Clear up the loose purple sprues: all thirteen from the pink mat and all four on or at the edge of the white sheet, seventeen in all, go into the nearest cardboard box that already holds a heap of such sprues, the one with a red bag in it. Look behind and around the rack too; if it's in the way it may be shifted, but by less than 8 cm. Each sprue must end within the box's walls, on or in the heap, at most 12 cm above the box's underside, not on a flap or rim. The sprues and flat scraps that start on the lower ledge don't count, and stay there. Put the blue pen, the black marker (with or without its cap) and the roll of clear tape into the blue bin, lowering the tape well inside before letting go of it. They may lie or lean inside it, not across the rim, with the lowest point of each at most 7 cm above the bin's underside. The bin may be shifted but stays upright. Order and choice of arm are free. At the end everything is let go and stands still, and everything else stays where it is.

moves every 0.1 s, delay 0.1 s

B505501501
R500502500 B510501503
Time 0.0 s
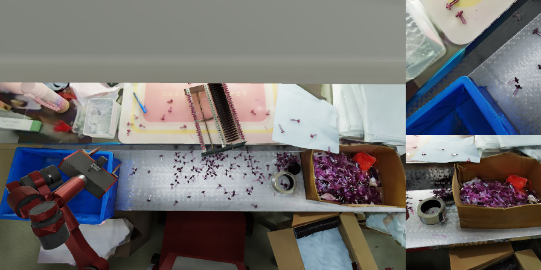C574 R627676200513536592599497487092e686683122 L408690285509581557573534441092e344679258 E500536

R500502500 B515502504
B518502504
B519503505
B519503505
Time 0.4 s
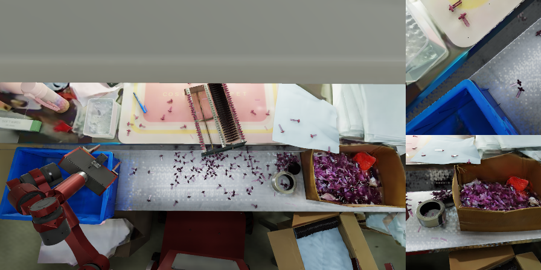C574 R627676204513536592599497488092e686683126 L408690288508581558573534441092e343679260 E500536

B519503505
B519503505
B519503505
B519503505
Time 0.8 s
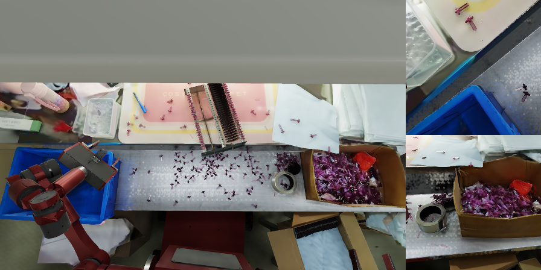C574 R627676209512536593599497489092e687683132 L407690292508581558574534442092e343679263 E500536

B519503505
B519503505
B519503505
B519503505
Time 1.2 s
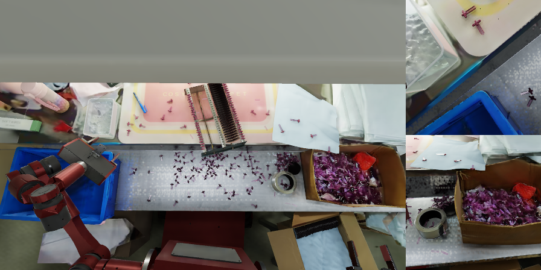C574 R626676215511536593599497489092e687683138 L406690296508581558574534442092e342679267 E500536

B519503505
B519503505
B519503505
B519503505
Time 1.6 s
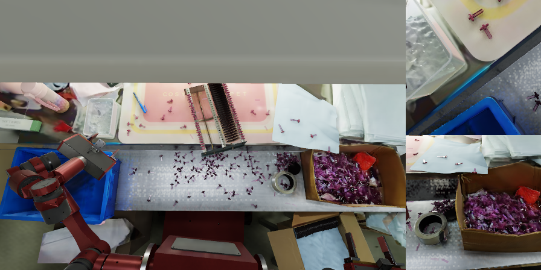C574 R626676222510536593599497490092e687683146 L404690300507581558575534443092e341679270 E500536

B519503505
B519503505
B519503505
B519503505
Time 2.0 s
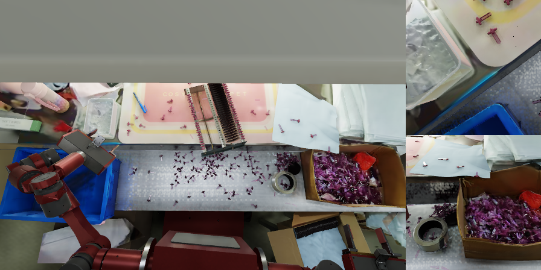C574 R625676227509536593600497491092e688683151 L403690304507581558576534444092e340679273 E500536

B519503505
B519503505
B520503505
B520503505
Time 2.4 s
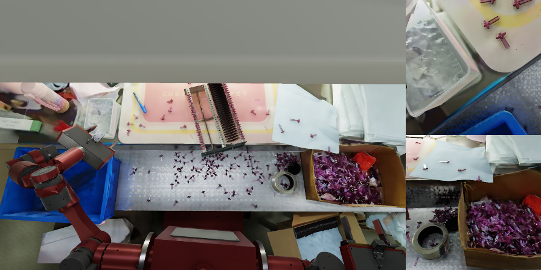C574 R625676234509536593600497492092e688683158 L402690308506581558576534445092e339679277 E500536

B520503505
B519503505
B519503505
B519503505
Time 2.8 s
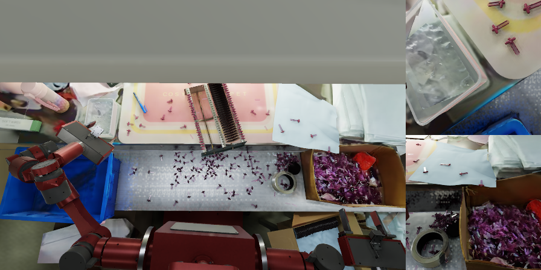C574 R624676240508536593600497493092e688683165 L401690312505581558577534445092e338679280 E500536

B519503505
B519503505
B519503505
B519503505
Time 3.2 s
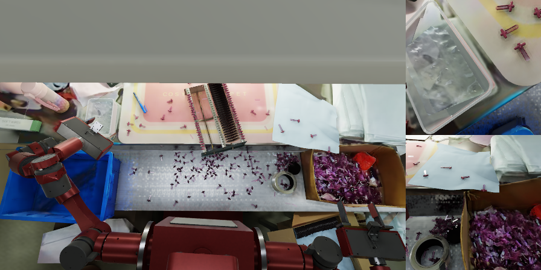C574 R624676246507536593600497494092e688683171 L400690316505581558577534446092e337679284 E500536

B519503505
B519503505
B519503505
B519503505
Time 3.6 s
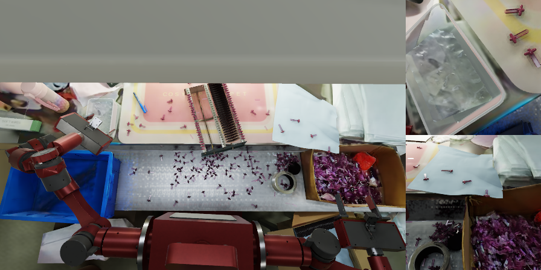C574 R623676252506536593600497495092e688683179 L398690320504581558578534447092e336679287 E500536

B519502505
B520502505
B520503505
B520503505
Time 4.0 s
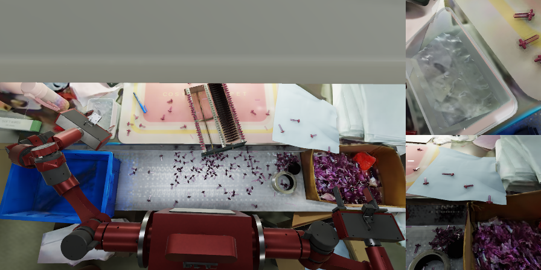C574 R622676258505536593600497496092e688683184 L397690324504581558578534447092e335679290 E500536

B519503505
B519503505
B519503505
B519503505
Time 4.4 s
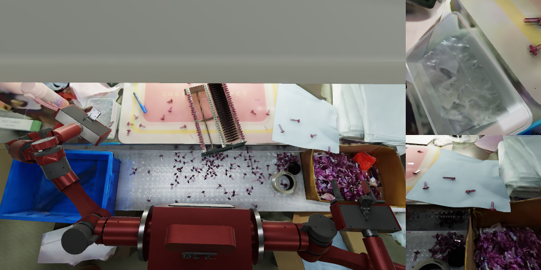C574 R621676264504536593600497497092e688683191 L395690328503581558578534448092e334679294 E500536

B519503505
B519503505
B519503505
B519503505
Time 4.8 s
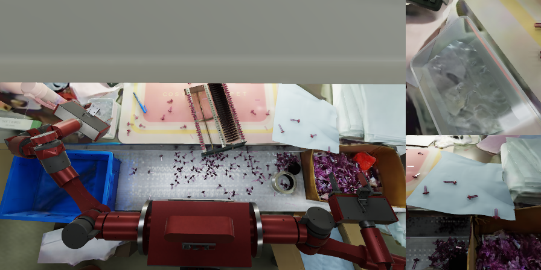C574 R620676270503536593600497498092e687683198 L394690332503581558579534449092e333679297 E500536

B519503505
B519503505
B519503505
B520503505
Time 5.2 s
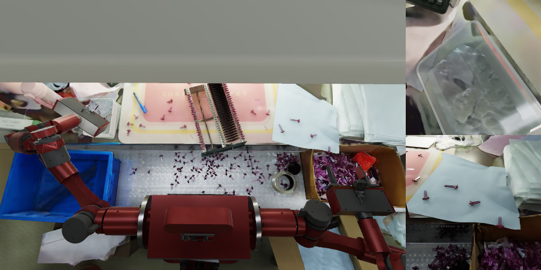C574 R619676276503536593600497499092e687683204 L392690336502581558579534449092e331679301 E500536

B520503505
B520503505
B519503505
B519503505
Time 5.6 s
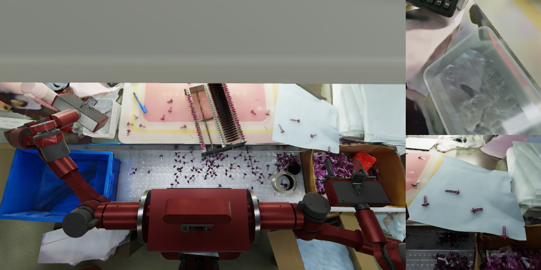C574 R618676282502536593600497500092e686683212 L391690340502581558580534450092e330679304 E500536

B519503505
B519502505
B519502505
B519503505
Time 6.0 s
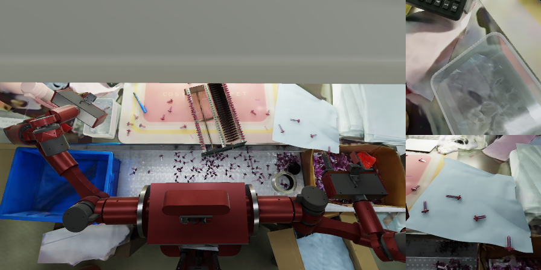C574 R617676288501536593600497500092e686683218 L389690344501581558580534451092e329679308 E500536

B514502504
B510502502
B505502501
hold
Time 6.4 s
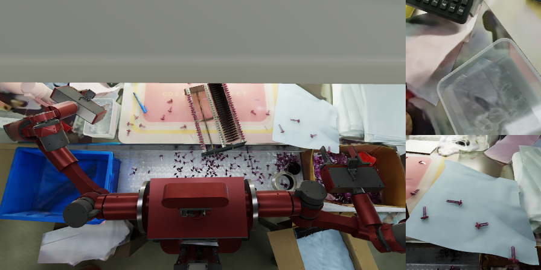C574 R616676292500536593600497501092e686683222 L388690347501581558581534451092e328679310 E500536

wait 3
R499501500499500500500e499498498
R497503499495500501500e497491493
R493505497489499501500e495481488
R490507496485499502500e491469484
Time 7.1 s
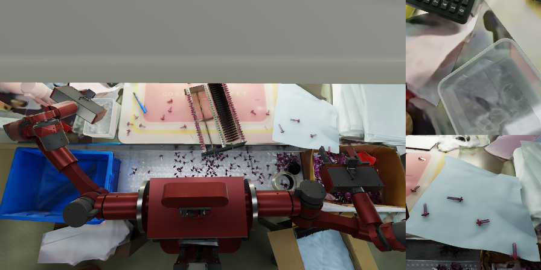C574 R615677292500543590600497502092e684678220 L388690347501581558581534451092e328679310 E500536

R488507497481500503500e487459482
R484506498477501504500e482447483
R481505501475502505500e477438489
R479504507474504506500e472431498
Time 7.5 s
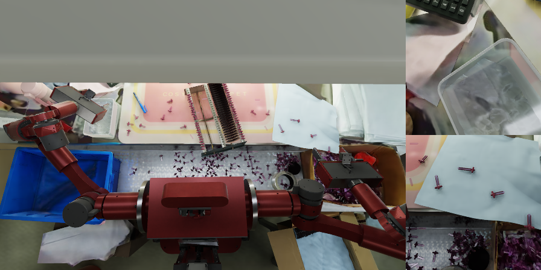C574 R609680291497566575600503501092e678662215 L388690347501581558581534451092e328679310 E500536

R476503513474505506500e466426508
R474503520474506506500e460424521
R474506528476508505500e455427534
R473510537477509504500e450430547
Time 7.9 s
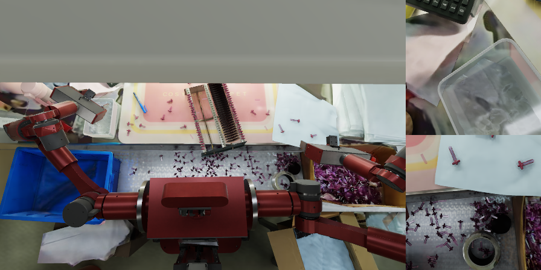C574 R598681297494589545599511491092e663632220 L388690347501581558581534451092e328679310 E500536

R473516543479510503500e447439558
R474521547483510502500e445450564
R475528548485509500500e444462569
R477533547487508499500e445474571
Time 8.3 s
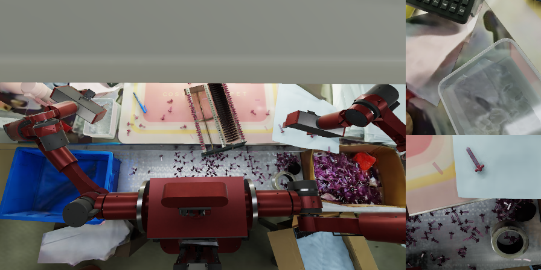C574 R586688316495598518596510474092e641608244 L388690347501581558581534451092e328679310 E500536

R478537545489507498500e447484569
R480537540491505497500e452493563
R482535534494503497500e458500553
R485532526495503498500e466504543
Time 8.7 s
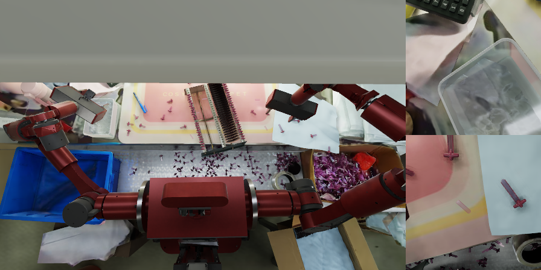C574 R577703334498600504593503464092e619601270 L388690347501581558581534452092e328679310 E500536

R489524518497502498500e475505531
R494515510e485503518
R498506504e494501507
hold
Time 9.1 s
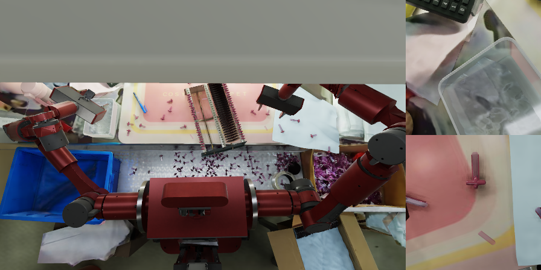C574 R573711341501600500593500462092e610603282 L388690346501581558581534452092e328679310 E500536

hold
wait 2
R501505501499500500460
R502510502499500500460
R502512502500500500465e516510513
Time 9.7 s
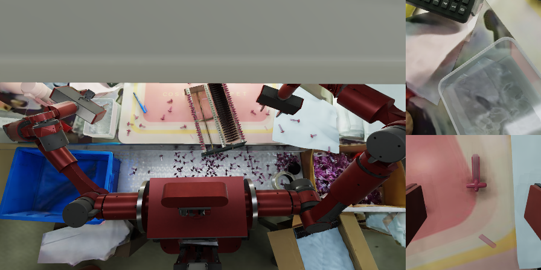C574 R573713342500600500592500462055e611604284 L388690346501581558581534452092e328679310 E500536

R502512501500500500477e520512514
R501507501500500500493
R501507500
R500509500e514510511
